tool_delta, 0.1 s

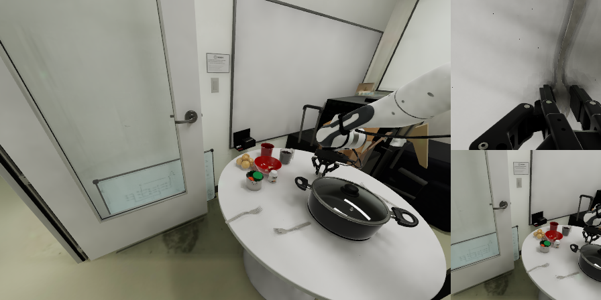R 560 516 697, 0 100 1, -79 0 61, 24. Camera 537, 1 47 88, 100 -1 0

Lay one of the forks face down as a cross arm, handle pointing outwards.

R504496465501502520477
